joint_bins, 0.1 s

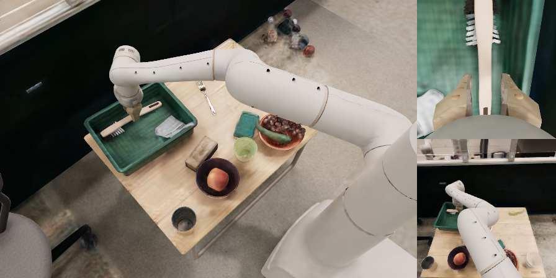R joints 29 77 31 20 -34 78 -39, 825 170 55, 15 4 -99, 98 -16 14, 47. Camera 125 509 1088, 34 -38 -86, -74 -68 0

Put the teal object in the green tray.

125 117 130 138 127 132 134 86
